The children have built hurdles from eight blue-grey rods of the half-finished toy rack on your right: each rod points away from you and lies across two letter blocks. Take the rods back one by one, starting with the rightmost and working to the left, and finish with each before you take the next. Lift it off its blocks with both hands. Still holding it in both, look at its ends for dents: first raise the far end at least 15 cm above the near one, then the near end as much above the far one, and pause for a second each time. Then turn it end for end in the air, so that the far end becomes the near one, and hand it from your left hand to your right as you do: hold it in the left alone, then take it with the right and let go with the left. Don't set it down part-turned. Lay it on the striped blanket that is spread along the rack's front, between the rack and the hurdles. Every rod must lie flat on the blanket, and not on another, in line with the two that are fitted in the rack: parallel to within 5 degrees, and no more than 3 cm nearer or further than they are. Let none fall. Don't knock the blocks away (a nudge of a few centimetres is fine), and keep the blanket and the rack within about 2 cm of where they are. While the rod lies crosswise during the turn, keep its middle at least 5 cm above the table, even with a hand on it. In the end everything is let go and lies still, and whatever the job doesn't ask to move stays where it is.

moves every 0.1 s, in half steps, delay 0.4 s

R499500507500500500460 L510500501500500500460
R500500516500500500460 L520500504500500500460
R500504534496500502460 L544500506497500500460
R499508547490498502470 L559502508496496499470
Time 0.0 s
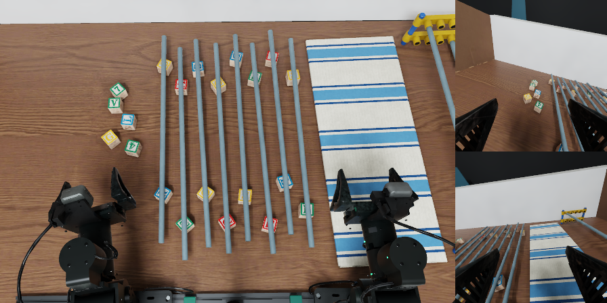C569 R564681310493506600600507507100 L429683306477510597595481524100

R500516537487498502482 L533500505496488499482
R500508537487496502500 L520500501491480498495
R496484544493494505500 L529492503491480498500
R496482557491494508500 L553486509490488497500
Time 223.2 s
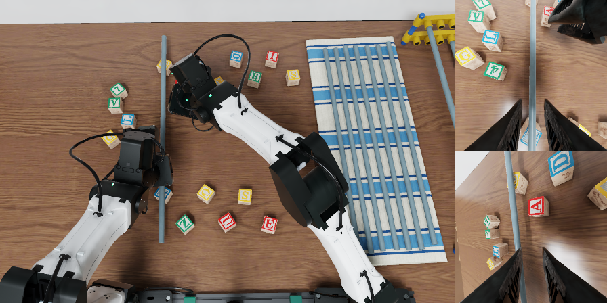C569 R465717363455581539587549499030 L456713325508581558599486507031

R468462504505494512500
R469464502505494512500
R472466502507496511500
R479478500503496508500
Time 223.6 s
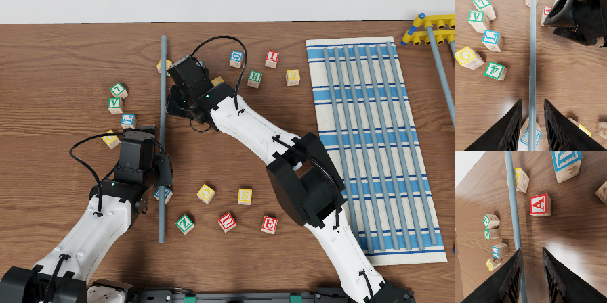C569 R464718363455581539587549500030 L456713325508581558599486507031

R489486498
R495488503
R500494503
R502496504
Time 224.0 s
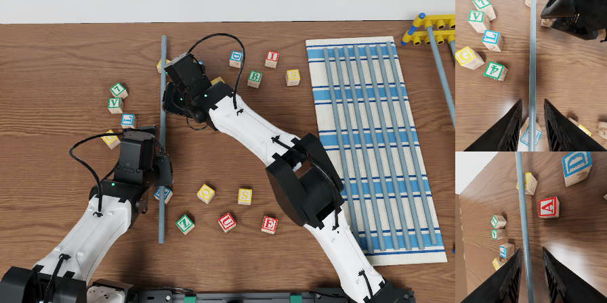C569 R461715364452578540586552502030 L456713325508581558599486507031

R502496504
R503496503
R503498503
R503498503
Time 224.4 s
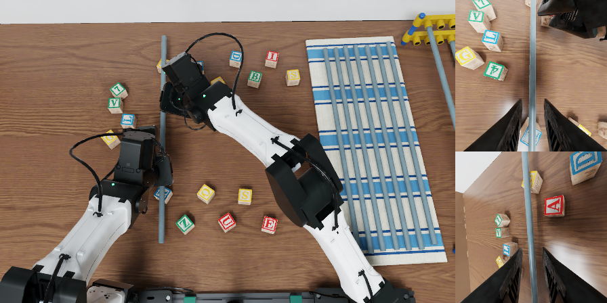C569 R460714364450577539585553503030 L456713325508581558599486507031

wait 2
R499502502 L502504501
R497504503 L500506503
R492514509 L499514510
R487526515 L500522513
R484542515 L497536513
R487556512497500495500 L495540512495500503500
R489554509497502495500 L497536510495500503500
R495540506497502495500 L496530505495500503500
R495532503 L496526505495500503500
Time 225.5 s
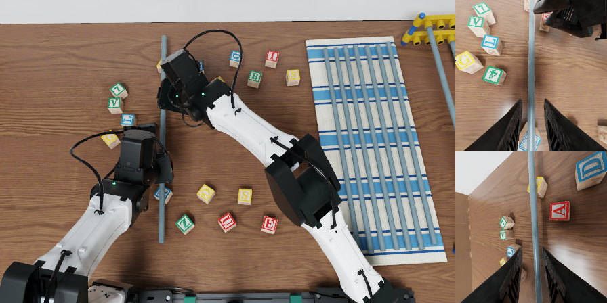C569 R458714366449575541584555504030 L457714328508580560599486506031

R492528503 L495524506
R492532503 L496526507
R493538499495500496500 L495524509
R495536496494500495500 L495520506
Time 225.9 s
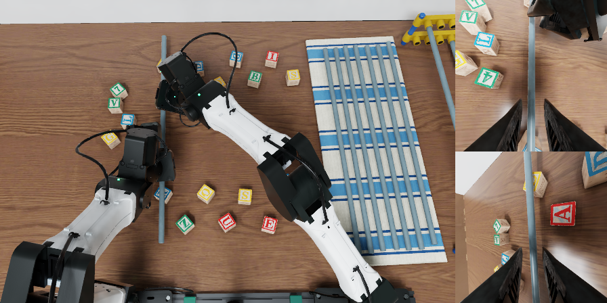C569 R456718368449576541584554504030 L457717330508580559599486506031

R497534495495500493500 L496518505
R494530498 L496516507
R495528496 L496516505
R498528493 L496514505
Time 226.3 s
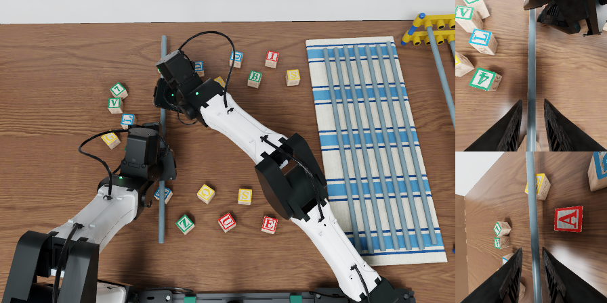C569 R455720370449576541584555504030 L457719330508581559599486506031

R501526490 L496510505
R501526490 L495510503
R501526490 L496510505
R501526490 L496510505
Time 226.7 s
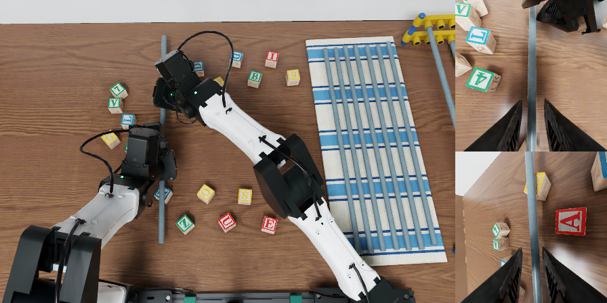C569 R454721371449576541584555504030 L457720331508581558599486506031

R499524492 L496506505
R501518496 L498500506
R502506501 L500496506
R503496505 L499496504
R502492504 L499498504
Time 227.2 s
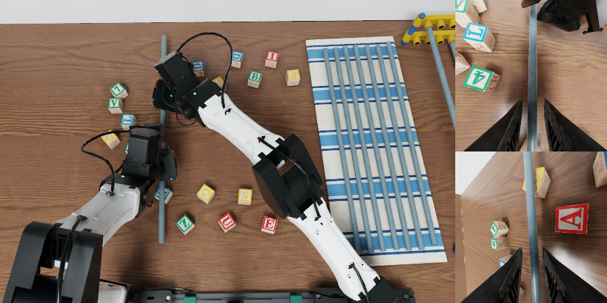C569 R454723369450577539584553503030 L457722330507582557599486506031

R502494504
R500494503
R500494503
R500494503
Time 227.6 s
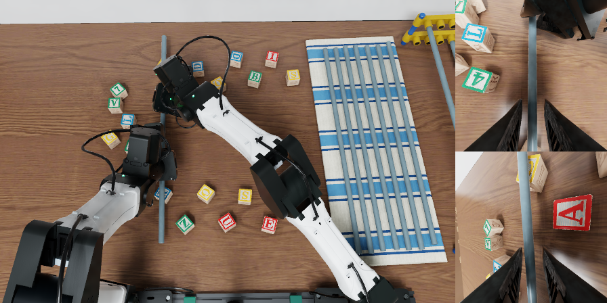C569 R454725369451578539585552503030 L457721331507582557599487506031

R502496501
R502496501
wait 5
R500498500502500501469 L498500499500500500469
R500498500502500501469 L498500499500500500469
R503500497500500500489 L500500500500500500489
R503502497498500499489 L500500500498500499489
R503502497498500499489 L500500500498500499489
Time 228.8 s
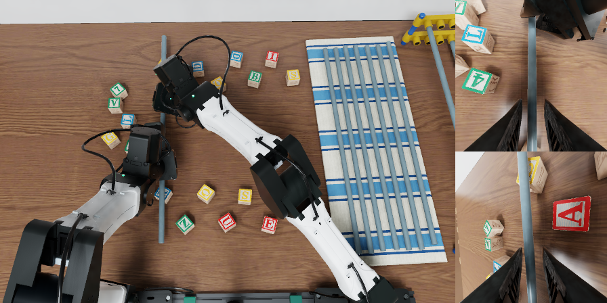C569 R454724369450577540585553503011 L457721331507581558599487506011

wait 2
R503490497 L500490500
R503480497 L500480500
R510452498503500500490 L507456501504500498490
R515424497506500500490 L514434499508500499490
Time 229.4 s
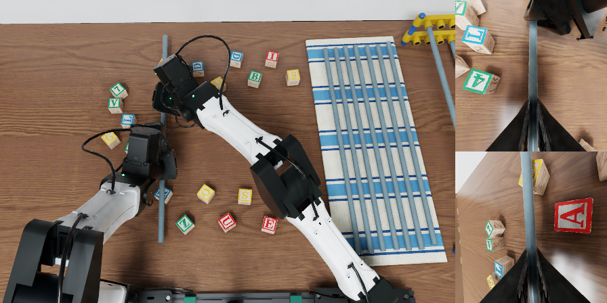C569 R453724369450577540585553503012 L457721331508582557599487505012

R534394497517502501490 L531416500521500500490
R551370499524502502490 L547406503528500501490
R559374498528500501490 L554414507531498500490
R554388496527500502490 L551426504531496500490
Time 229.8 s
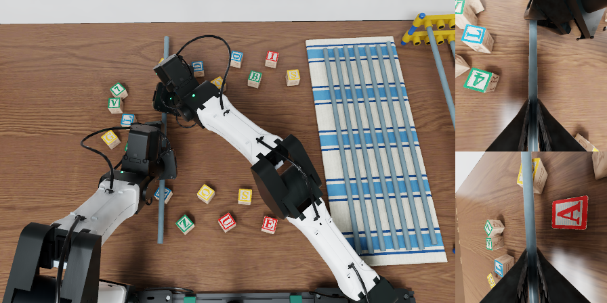C569 R455722368451578539585552502012 L458719330509583555599487505012

R546408492523500501490 L544440501527496502490
R547414491523500501490 L543446500526496501490
R546416489523498501490 L541448498526496501490
R542420488521498500490 L538450498526496501490
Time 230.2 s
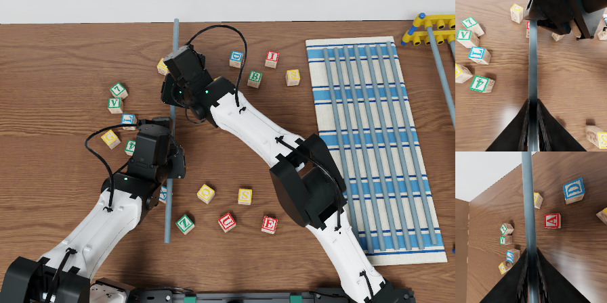C569 R464705369453572550585552506012 L466707330511575565599486499012

R526436488516496500490 L524460500521494500490
R519444487514496502490 L517466499517494501490
R516452487511496502490 L514472499516494503490
R515454486511496502490 L514474499514494502490
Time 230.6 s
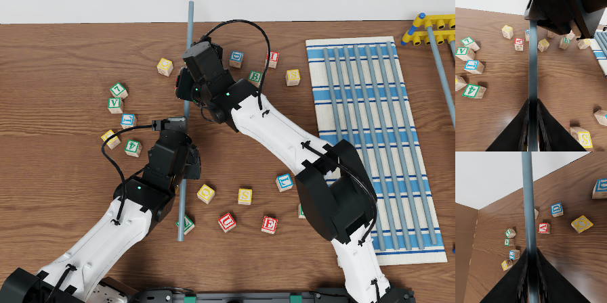C569 R474694368454566559586551509012 L475700330513568573599487495012

R510454488511496502490 L510472501516494500490
R508458488509496502490 L507474501514494502490
R503462487509494502490 L504476501513494500490
R502464489509494502490 L503478500511494502490
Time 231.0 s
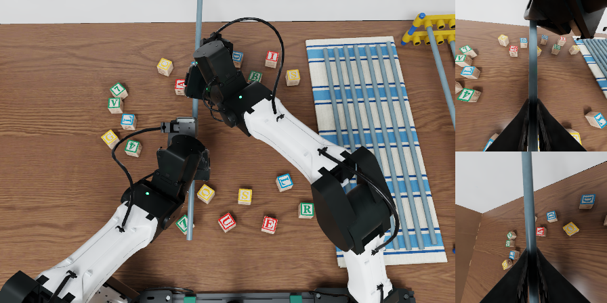C569 R478689368455563563586550512012 L479697330513563576599487494012

R502464489509494502490 L503478500511494502490
R502464489507494501490 L504478501513494500490
R499466489507494501490 L502478501511494502490
R496472489506494502490 L497482500510494501490
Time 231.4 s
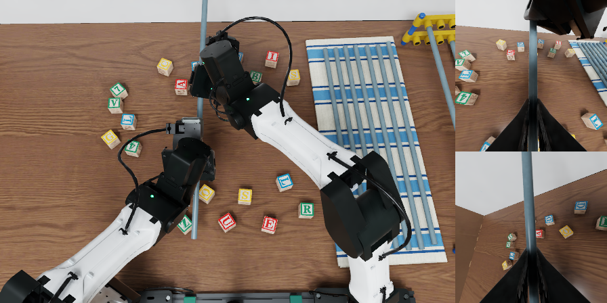C569 R481686367455561566586550513012 L481696330514561578599487493012

R493478489503494503490 L494486500507494501490
R491478489503494503490 L494486500507494501490
R491478489503494503490 L494486500507494501490
R491480489503494503490 L494486500507494501490
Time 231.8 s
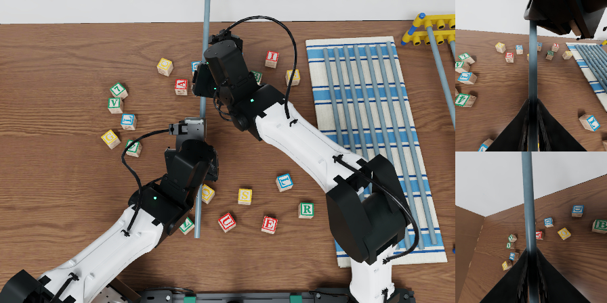C569 R482684367455559567586549514012 L482694330514559580599487492012

R491482489502494501490 L492488501506494502490
R491488492 L492492501504494501490
R492494494 L493498499
R494498495 L493500499
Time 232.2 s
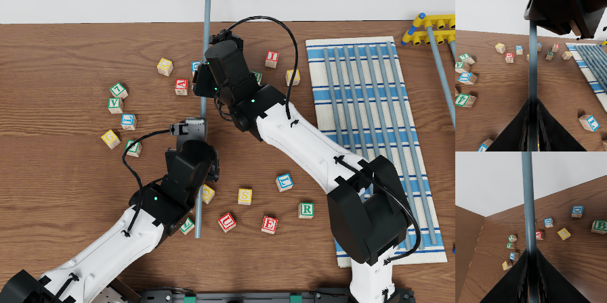C569 R482683367455558568586549515012 L483694330514558580599487492012

R494500495 L494502500
R494500495 L496502499
R493500496 L496502499
R494500498 L496502499
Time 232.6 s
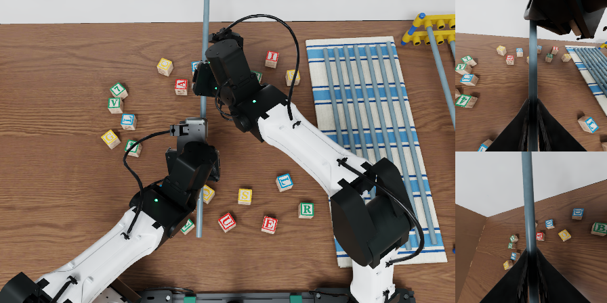C569 R482681367455557568586549516012 L483693330513557581599487493012

R494500498 L494502500
R493498499 L494502500
R494500498 L494502500
R494500498 L494502500
R496502499 L494504500
R496502499 L496504502
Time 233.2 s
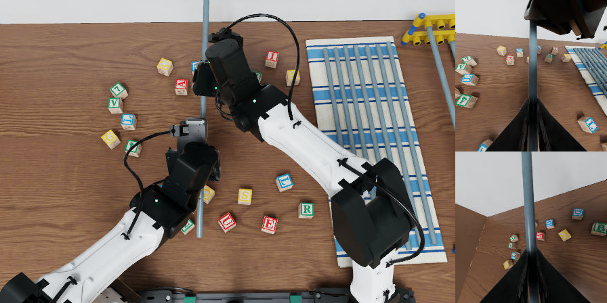C569 R482681366454557568586549516012 L483692330513556582599487493012

R496502499 L496504502
R496502499 L496502502
R496502499 L496504502
R496502499 L496502502
R496502499 L496502502
R496502499 L496502502
R496502499 L496502502
R496502499 L496502502
R496502499 L496502502
R496502499 L496502502
R496502499 L496502502
R496502499 L496502502
R496502499 L496502502
R498504499495500503490 L497502500496500502490
R502506501492502503490 L500500500493500502490
R507510504483502504490 L504492498485502503490
R515514507478506505490 L511486502475504502490
R521520513469508508490 L517482504466504503490
R522534514462508507490 L517486504459506502490
R525546514457508508490 L520490507455506501490
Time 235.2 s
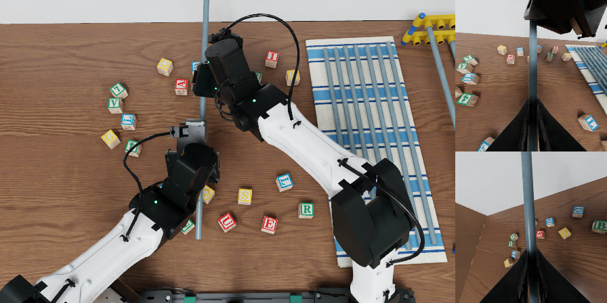C569 R482682365455561565586549514012 L483692328513559580599488493012

R525548514457510508490 L521492510453506499490
R528548513457510508490 L524492512453506499490
R528546513457510508490 L524492515453506499490
R526546512457512508490 L523492517453506499490
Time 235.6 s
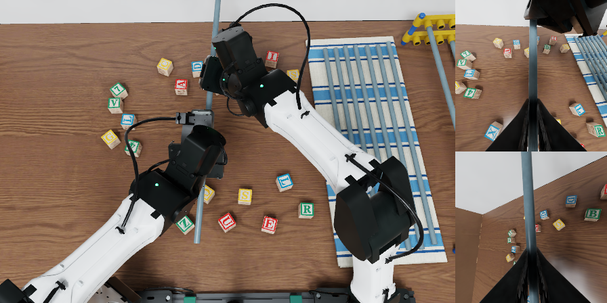C569 R487683365456571554585552500012 L486686327513574566599490491012

R526544509457512508490 L524492518453506499490
R525540511461512509490 L522496521457504500490
R524538512465512507490 L520500523462504499490
R517532514475510505490 L516506521471502497490
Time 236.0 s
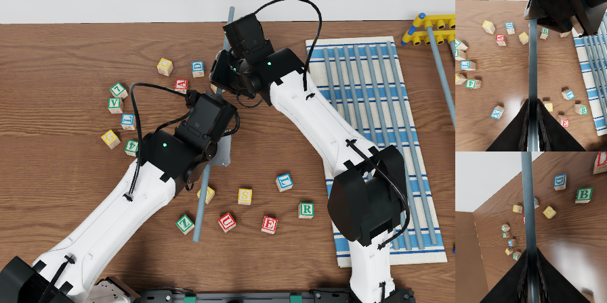C569 R492689364456582537584552483012 L489682326514588545599490489012

R511528515483510504490 L513512519479500497490
R508522515489508504490 L508516515485498495490
R505520515493508502490 L507518514488498495490
R504520514495506503490 L507518511491496495490
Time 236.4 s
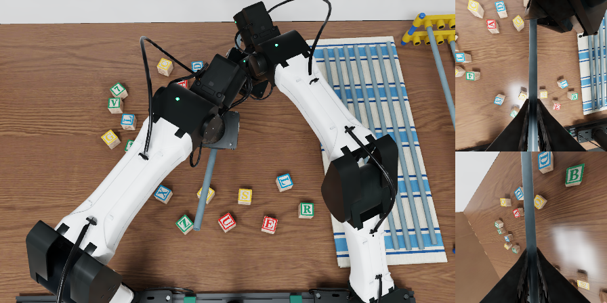C569 R496692363456587521582549470012 L492678327513596526599490488012

R504520514495506503490 L507520511491496495490
R504520514495506503490 L507520511491496495490
R505520512493506502490 L507520511491496495490
R503516508494506500490 L508516509491496495490
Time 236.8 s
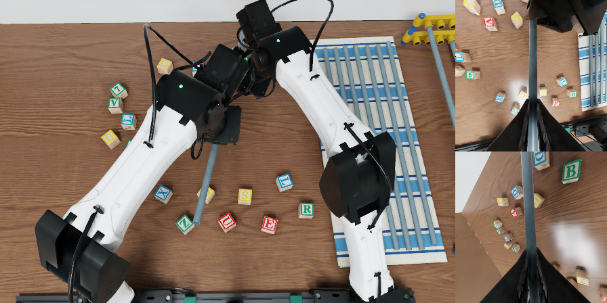C569 R496693363455587520581549469012 L492677327512596524599490487012

R502502507 L507506504494496495490
R503494505 L507500501497496495490
R502492504 L504498498497496495490
R502494501 L504500498497496495490
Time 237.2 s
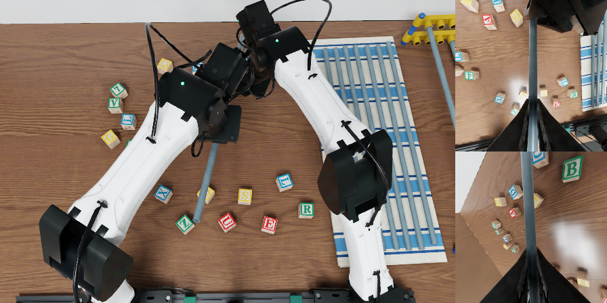C569 R496696364455588518581548467012 L492680329512597522599490487012

R502494501 L504500498497496495490
R502494501 L504500498497496495490
R502494501 L504500498
R500494503502502501514 L504500498
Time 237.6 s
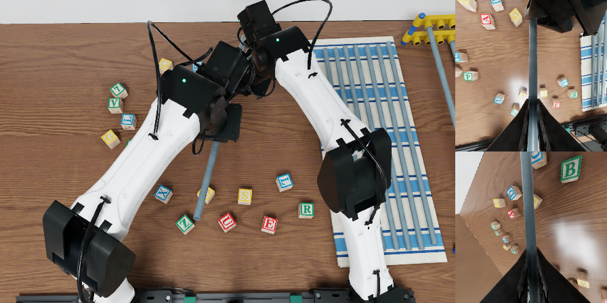C569 R497696364455588518581548466012 L492680329513597521599490487012

R499496502502502501513 L504500498
R502496501502500501510 L504500498
R505498504508492497500 L508496491
R505500504510490495500 L509492489500508500490
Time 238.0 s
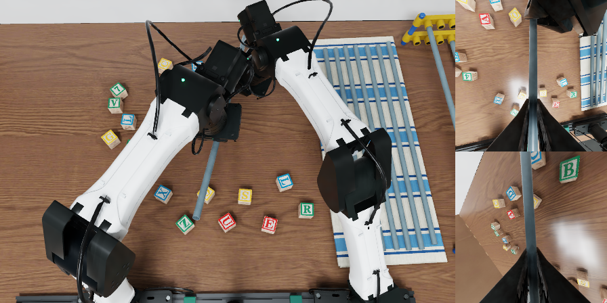C569 R497696364455588518580548464014 L493680329514597521599489488012

R505500504510490495500 L508492491502510501490
R511490502510490495516 L506492492502508501490
R516478500507492495516 L505494494500508500490
R525458492511488493507 L505494494503506500490
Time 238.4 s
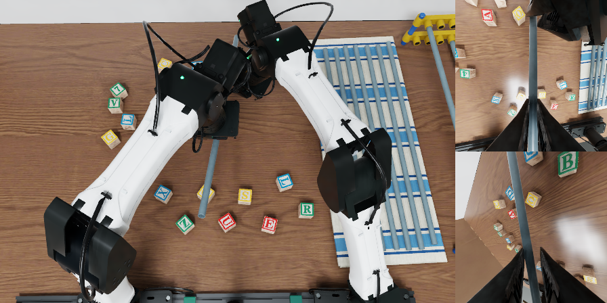C569 R496696363454587517577549459024 L492681330513597520599488493012

R535438490515484495500 L504496495
R546424492525474492500 L501500496504516501490
R556422493532464490500 L498504496507528501490
R560434491534458487500 L493508496509538502490
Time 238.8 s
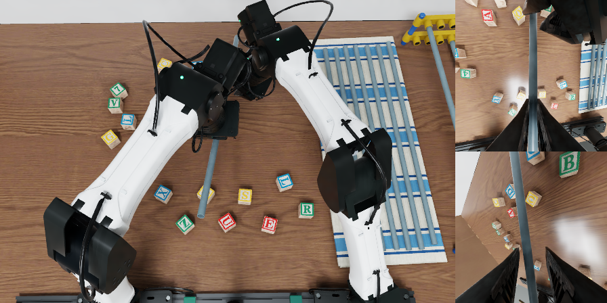C569 R497695362455588515580547463039 L492680330513597520599488492012

R561450484533454486500 L488514492510542503490
R565472476530452483500 L487516494511548502490
R566488472527452481500 L483518496513550500490
R563498470526452482500 L479520500514550499490
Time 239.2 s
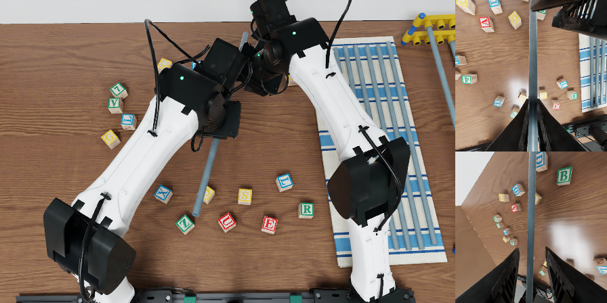C569 R503682360454586520585549481039 L493681331515596522598489481012

R559500471526452482500 L479520500514552499490
R553502472526452485500 L482522500514554499490
R549502473527452487500 L486522501515554497490
R546508471526452488500 L489522504515554495490
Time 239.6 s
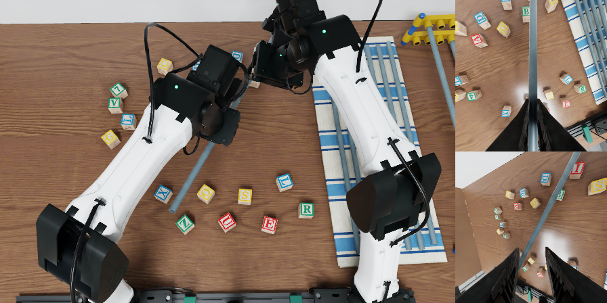C569 R513676357455586523589544508039 L492683332521594526590492457012

R543510471524452487500 L489520504514554493490
R537514472523452488500 L493520505513556490490
R535516472523452488500 L495520506512556489490
R532520472523452488500 L499524507510558488490
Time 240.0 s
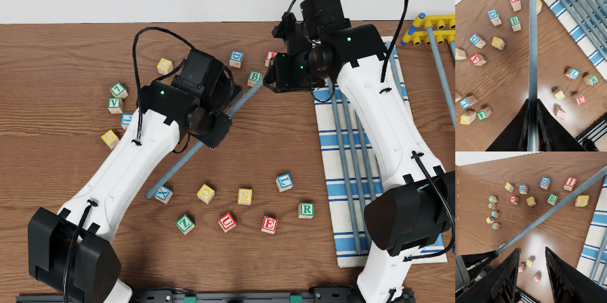C569 R521674353456586526588535533039 L490686334529592528576496435012

R529522472525452490500 L502532510509558489490
R525524471525452490500 L508540515508558488490
R522526471525452490500 L511538518508558488490
R516528472524450487500 L515524526509558487490
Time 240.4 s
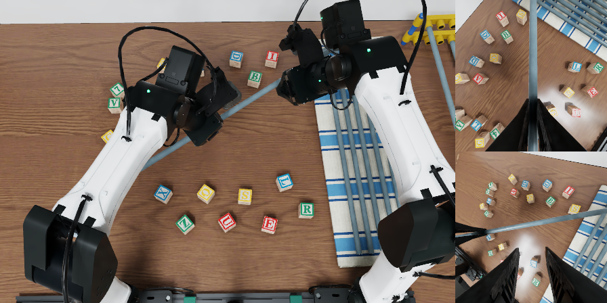C569 R527674350455585528580524555039 L489686338540587528556501417012

R513532472524450487500 L517512530510558485490
R508534472526450488500 L518508528509556487490
R505536475526450488500 L518510528508554488490
R500540476523450488500 L519510527509552489490
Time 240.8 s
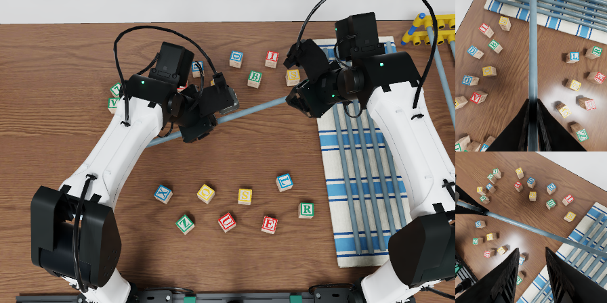C569 R531675346454583530566510574039 L490692340548586518531502405012

R495542478523450488500 L518512528509550489490
R490546481523450488500 L516512524506544490490
R486548483523450488500 L515512526506540490490
R479552485515462492500 L510510519505526491490
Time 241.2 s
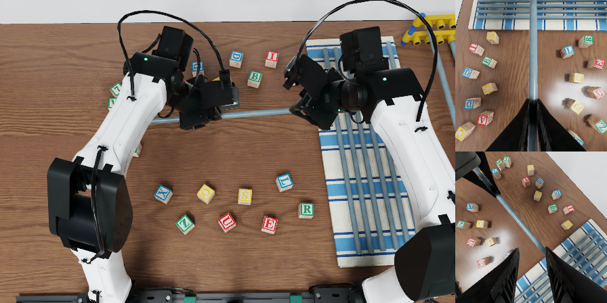C569 R531678344452582531547494588039 L492693345554584506504504400012

R475554486507474495500 L504510511503516490490
R472552487498484499500 L500508503498506490490
R473552485493490499500 L500510500494502492490
R479554487491494498500 L499510502494500492490
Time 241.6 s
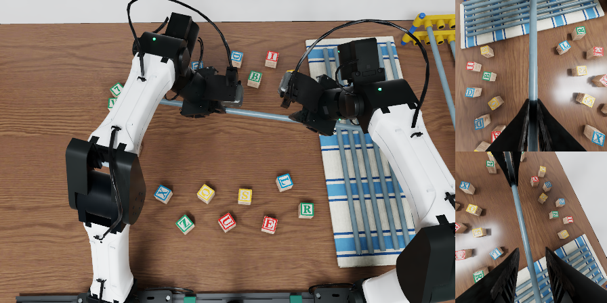C569 R530683344450580533526478594039 L495693349555584498483509402012

R482556487490496499500 L499510502492498494490
R486558488489498498500 L499510502494498495490
R489560488486498498500 L500506500495498496490
R489560491484500497500
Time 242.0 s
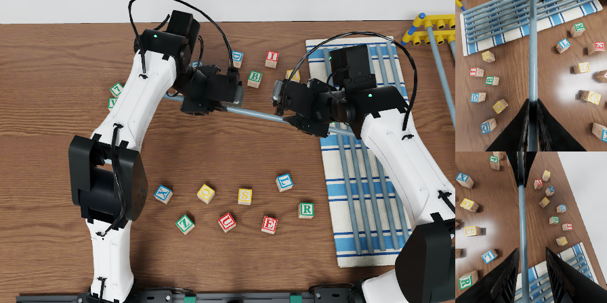C569 R527686344448579534521473594039 L495693349556583497479511403012

R489564491484500497500
R491560489484500497500
R495556488484502497500
R498552487484502497500
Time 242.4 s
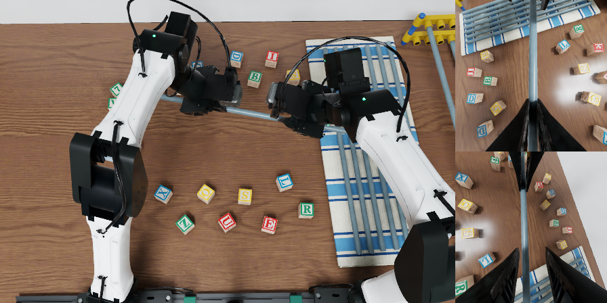C569 R525687344448578534519472594039 L495694349558581496480509402012

R500552487484502497500
R500552487484502497500
R500552487484502497500
R499542489487502497500
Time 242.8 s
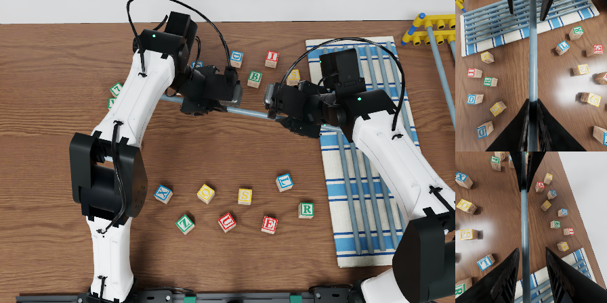C569 R524688345447578534519472594039 L495694349558581496480509402012

R500522494494500498500
R498506499
hold
hold
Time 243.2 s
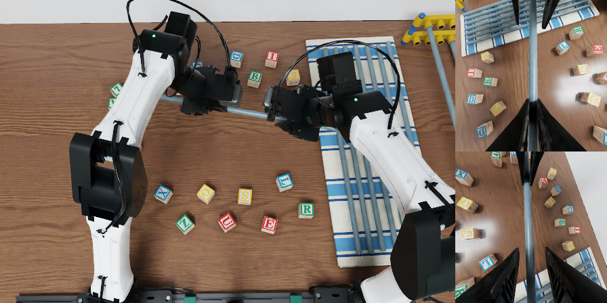C569 R524694343449580530519477595039 L495694349558581496480509402012

R500502500500500500460
R500502500500500500460
R500502500500500500486
R501502498499500502489
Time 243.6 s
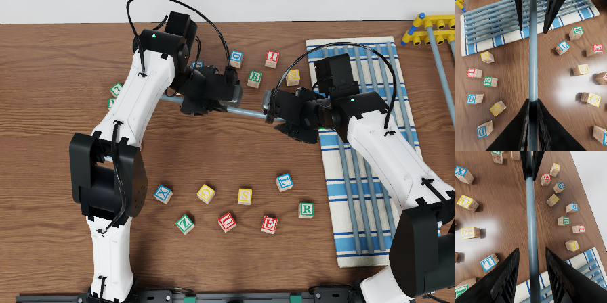C569 R524694343449581529519478596039 L495694349558581496480509402012

R501502498499500502489
R501502498497500500489
R501500498
hold
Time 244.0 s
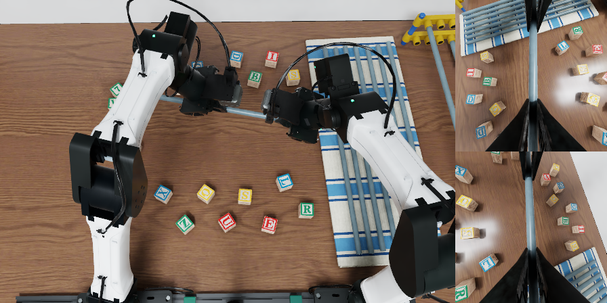C569 R524694343449581530519477595012 L495694349558581495480508402012

L500502500500500500514
L500502500500500500513
L500500500500500500510
R499490504
R498488506
R498488506
R499488504 L493492499500500500516
R499488504 L487484500500500500516
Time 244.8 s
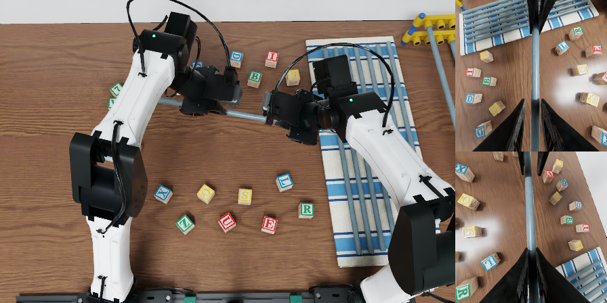C569 R524696342449582527519480596012 L495694349558581495481508402023

R506488502503508503490 L479474500500488497508
R514488499502518504490 L473462504504478495500
R528490492500532506490 L469452497502470494500
R544494482498542506490 L468434488502464491500
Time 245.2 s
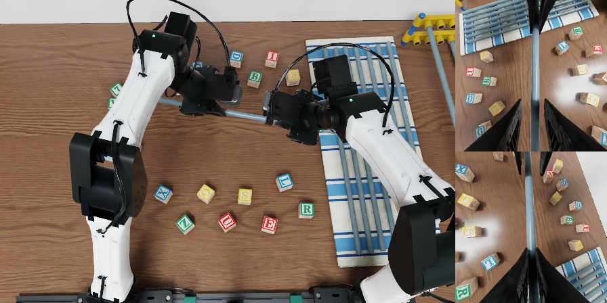C569 R524696342449582527519480596012 L494694348558581495481507402038

R557494483495552506490 L469428487505464491500
R564494486493558505490 L470436482502464491500
R569498490493562505490 L467450480498466493500
R564500486492560506490 L469456481498468493500
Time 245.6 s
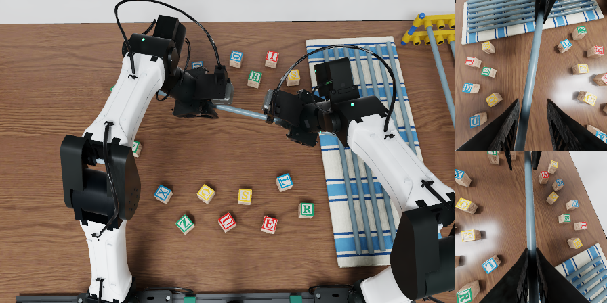C569 R525695341449580532529480594012 L489693349559581502494506400039

R563502485492560506490 L472458481499470492500
R564502486492560506490 L472458481501470493500
R564502486493560505490 L471458478501470493492
R565504485493560505490 L470460477502472494492
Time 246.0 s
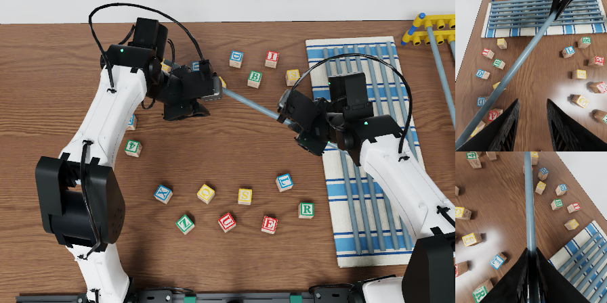C569 R533694339456579542553485583012 L484688347560579512512506401039

R565514485493560505490 L467462474502472494495
R567522486495560506490 L465466476502470494500
R568536485493560505490 L462470473501470496500
R568546482493560505490 L462472470501468496500
